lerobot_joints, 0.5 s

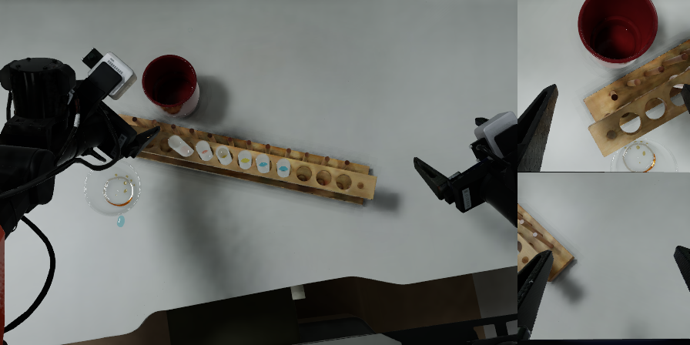R joints 6 84 -23 -25 14 -13, 313 -251 169, 70 33 -63, 42 -91 -1, 94. L joints -11 114 -69 5 -22 30, 425 176 134, 45 -48 -76, -75 -66 -2, 94. Camera 178 23 935, 17 -2 -99, -12 -99 0
{"right_j1.pos": 6.2, "right_j2.pos": 83.5, "right_j3.pos": -23.2, "right_j4.pos": -24.6, "right_j5.pos": 14.2, "right_j6.pos": -12.9, "right_grip.pos": 99, "left_j1.pos": -11.4, "left_j2.pos": 114.5, "left_j3.pos": -69.2, "left_j4.pos": 4.6, "left_j5.pos": -21.9, "left_j6.pos": 30.2, "left_grip.pos": 99}

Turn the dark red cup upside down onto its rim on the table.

{"right_j1.pos": 6.2, "right_j2.pos": 83.5, "right_j3.pos": -23.2, "right_j4.pos": -24.6, "right_j5.pos": 14.2, "right_j6.pos": -12.9, "right_grip.pos": 100, "left_j1.pos": -14.4, "left_j2.pos": 122.5, "left_j3.pos": -80.0, "left_j4.pos": 10.5, "left_j5.pos": -20.4, "left_j6.pos": 29.7, "left_grip.pos": 99}
